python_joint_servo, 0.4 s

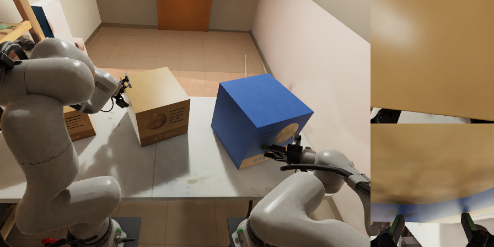R joints 35 -78 -112 -155 -24 136 -31, 354 -401 127, 50 79 -34, 18 -48 -86, 91. L joints 17 16 -15 -123 -50 158 120, 653 314 177, 45 -32 -83, -86 -40 -31, 91. Camera -230 22 919, 69 -4 -72, -1 -100 5
right.servo_j([0.610, -1.365, -1.952, -2.706, -0.414, 2.368, -0.534])
right.gripper.move(0.091)
left.servo_j([0.297, 0.276, -0.263, -2.155, -0.875, 2.766, 2.091])
left.gripper.move(0.091)

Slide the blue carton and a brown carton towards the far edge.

right.servo_j([0.621, -1.374, -1.949, -2.712, -0.412, 2.387, -0.526])
left.servo_j([0.284, 0.329, -0.282, -2.068, -0.835, 2.720, 2.068])
left.gripper.move(0.090)
